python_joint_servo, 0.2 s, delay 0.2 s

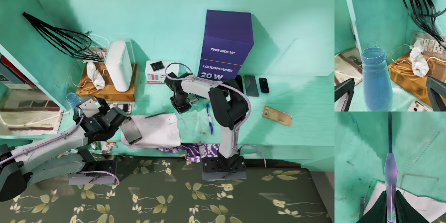R joints 34 112 76 -56 0 95, 283 -118 53, -3 -2 -100, -87 -49 4, 9. L joints -48 57 30 -38 -84 -65, 232 302 226, 77 63 -10, 63 -78 0, 89. Camera -156 -25 875, 47 -3 -88, -3 -100 1
right.servo_j([0.598, 1.946, 1.320, -0.983, -0.002, 1.651])
right.gripper.move(0.009)
left.servo_j([-0.842, 0.989, 0.527, -0.664, -1.463, -1.128])
left.gripper.move(0.089)

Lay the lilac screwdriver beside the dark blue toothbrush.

right.servo_j([0.544, 1.761, 1.098, -0.916, -0.001, 1.207])
right.gripper.move(0.004)
